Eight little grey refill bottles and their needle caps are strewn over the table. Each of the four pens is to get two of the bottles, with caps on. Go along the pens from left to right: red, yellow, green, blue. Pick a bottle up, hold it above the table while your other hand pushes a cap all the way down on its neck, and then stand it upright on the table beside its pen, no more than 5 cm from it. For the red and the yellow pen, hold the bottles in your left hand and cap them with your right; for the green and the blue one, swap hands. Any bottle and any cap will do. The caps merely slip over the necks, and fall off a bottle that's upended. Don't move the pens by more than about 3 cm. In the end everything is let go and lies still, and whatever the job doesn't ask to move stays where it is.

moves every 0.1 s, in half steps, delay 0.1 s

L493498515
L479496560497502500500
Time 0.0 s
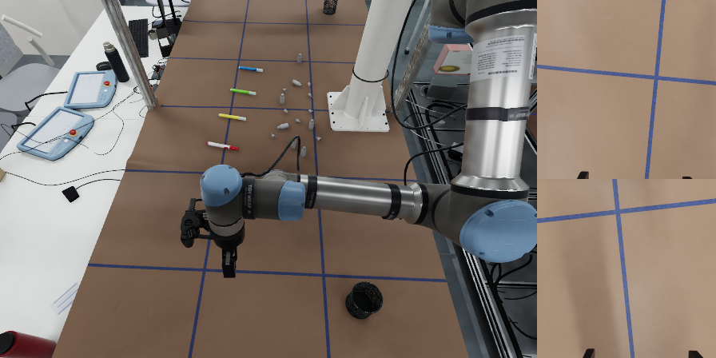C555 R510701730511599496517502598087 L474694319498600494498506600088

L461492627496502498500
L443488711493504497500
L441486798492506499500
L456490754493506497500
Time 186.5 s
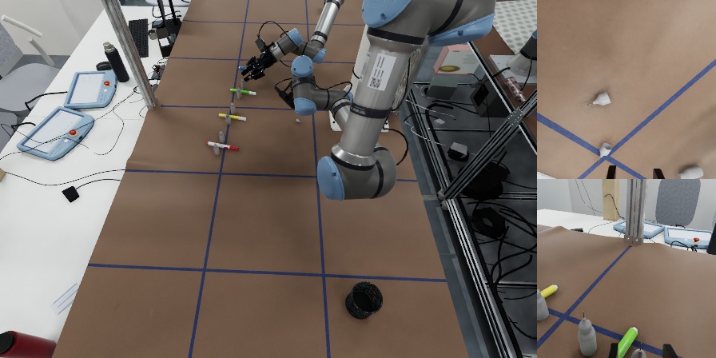C555 R469735566419552474468498595047 L538729515512588546433473569040

R525484524503492498500 L525526514476534500500
R520488520503494498500 L520522510481526501500
R518490519502494499500 L520520510483524500500
R520492518502494499500 L517520510484522499500
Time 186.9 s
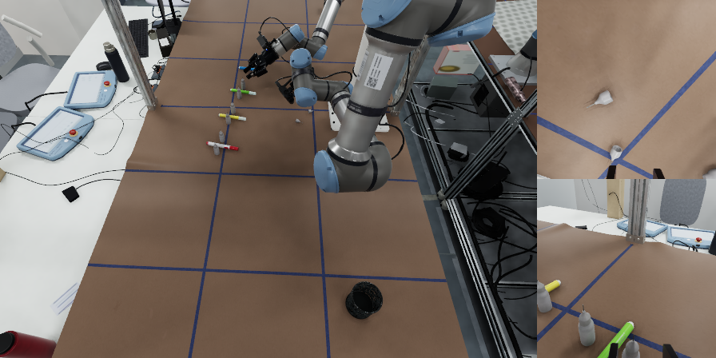C555 R471734569420553472466497594047 L541732517516592535443479580040

R519492516502494499500 L517518510484522499500
R519494516500494497500 L517518510486522498500
R518494514500494497500 L516518508486520498500
R518494514500494497500 L514516509487520499500
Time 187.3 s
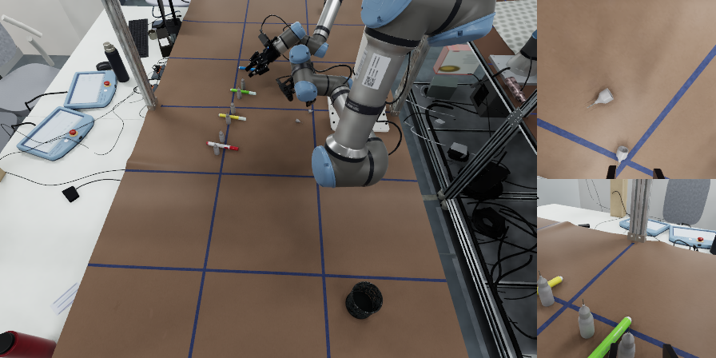C555 R474733571421554471463497593047 L543734518519594528451485586040

R515494511 L513514508489518498500
R514494512502496499500 L511514509489516498500
R513496511 L510512507490514497500
R511496509502496499500 L510512507492514499500
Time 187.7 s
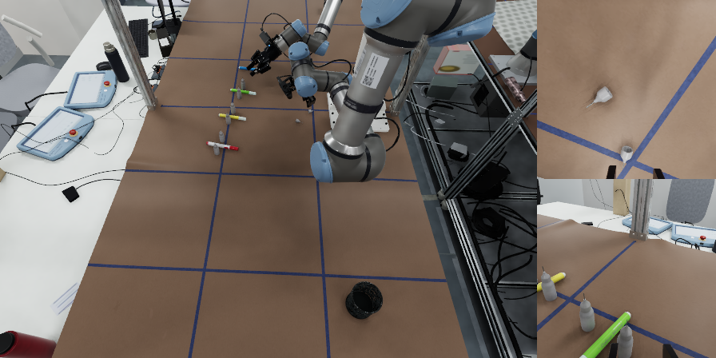C555 R475732572422555469461497592047 L544736518522595521457490590040

R511496509 L509510506492512499500
R510496507 L509508506492512499500
R509496506502496499500 L509508506494510499500
R508496504 L506506505494508499500
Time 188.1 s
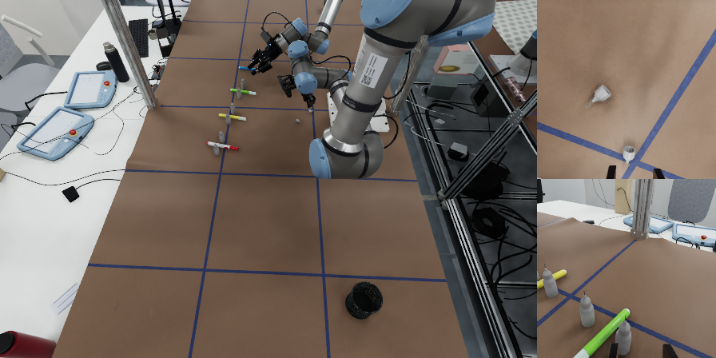C555 R477732574423556469460497592047 L545737519523596517462493592040

R508496504 L506506505494508499500
R508498504 L506506505496508498500
R506498505 L506506505496508498500
R506498505500498500500 L506506505496508498500
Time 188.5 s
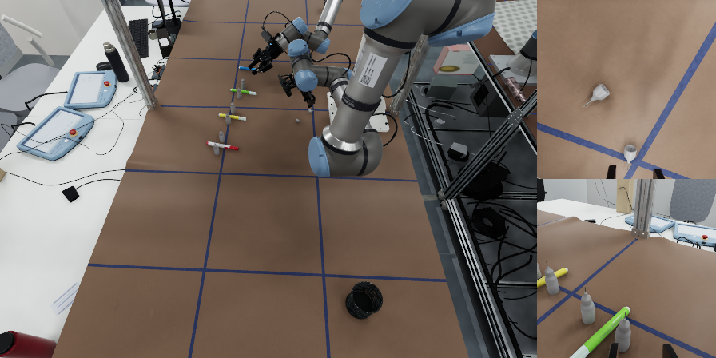C555 R478732574423556468459496591047 L546738519524596514465495594040

R506498505 L505506504496508498500
R506496505 L505506504494508499500
R508496504500496500500 L505506504494508499500
R508496504 L506506505494508499500
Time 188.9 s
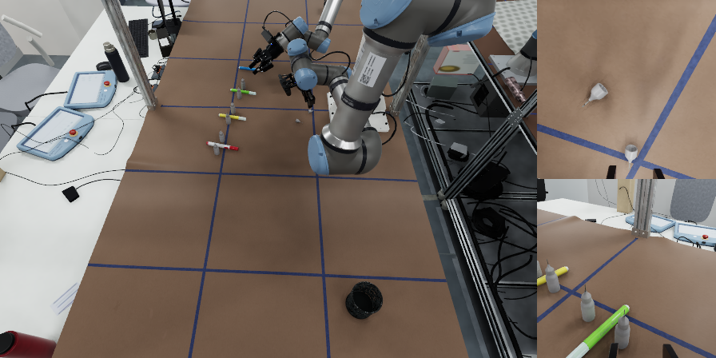C555 R478732575424556468459496591047 L547739520525596511468497595040

R508496504 L506506505496506498500
R508498504 L505506504496506498500
R505498504 L504504505
R504498502 L502504503
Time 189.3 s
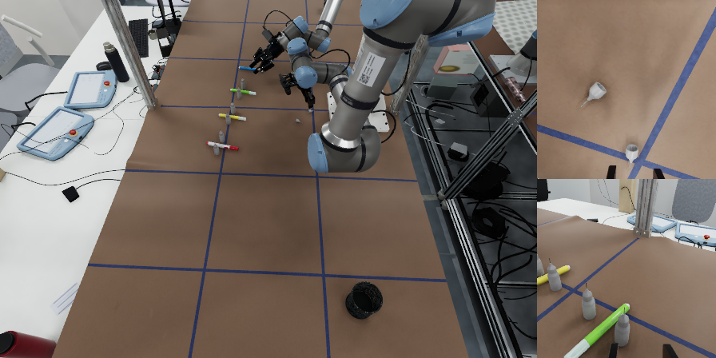C555 R479732575424556467458496591047 L547739520526596509471499596040

L502502503
hold
hold
R513500511500496497500
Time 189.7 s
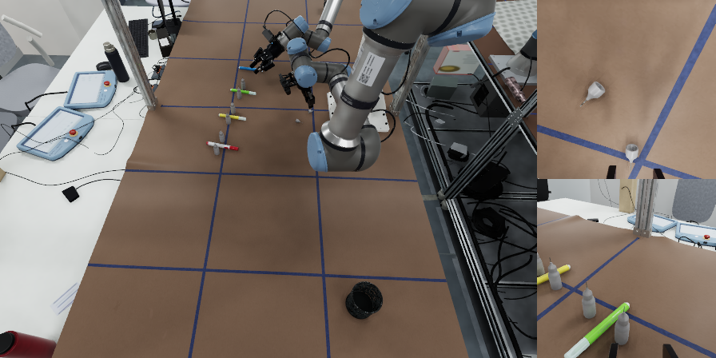C555 R480732576424556467458496590047 L547740520527596508472500596040

R545508539504486492500
R594514580508470487500
R648510623511454485500
R695496655513440481500
R664492628511450485500
